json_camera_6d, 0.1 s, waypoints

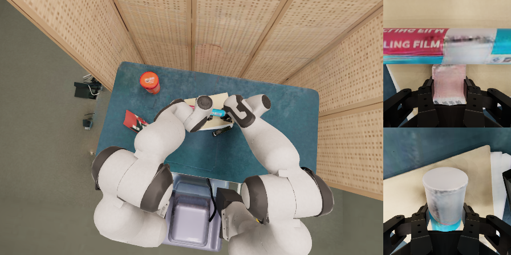R 202 -90 1002, -42 8 90, -15 98 -16, 44. L 57 -55 996, 0 17 99, 99 14 -2, 40. Camera 1003, 0 -16 -99
{"right": {"position": [0.202, -0.090, 1.002], "rotation": [0.895, 0.202, 0.398, -0.149, 0.976, -0.160], "gripper": 0.044}, "left": {"position": [0.057, -0.055, 0.996], "rotation": [0.139, -0.977, 0.164, 0.990, 0.137, -0.021], "gripper": 0.040}}

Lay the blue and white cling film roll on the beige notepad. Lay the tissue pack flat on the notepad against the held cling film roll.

{"right": {"position": [0.201, -0.088, 1.003], "rotation": [0.896, 0.201, 0.397, -0.147, 0.976, -0.161], "gripper": 0.080}, "left": {"position": [0.057, -0.058, 0.988], "rotation": [0.142, -0.977, 0.158, 0.990, 0.140, -0.022], "gripper": 0.066}}
